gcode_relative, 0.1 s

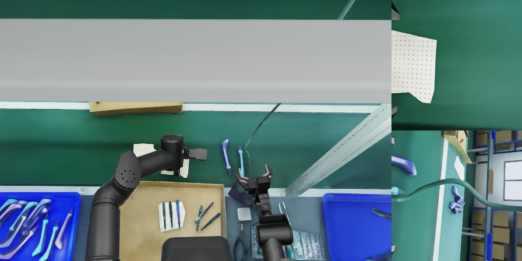R 462 -233 125, 95 13 -27, 14 -99 2, 107. L 501 83 19, 1 0 -100, -100 6 -1, 100. Camera 67 -5 1356, 41 1 -91, 1 -100 0

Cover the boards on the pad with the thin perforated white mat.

T2 G91 G1 X0.0 Y0.4 Z-1.3 A0.3 B0.1 C-3.9 S106.2
